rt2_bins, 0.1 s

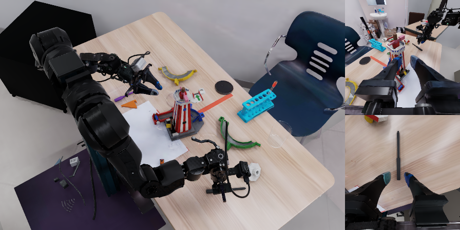R 288 -322 60, 18 -8 -98, -47 -88 -1, 33. L 266 31 231, 47 -86 -20, -88 -48 1, 19. Camera -98 -572 1094, 33 47 -82, 83 -56 1

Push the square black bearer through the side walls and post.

0 129 126 121 128 128 128 165 128 128 128 128 128 128 200
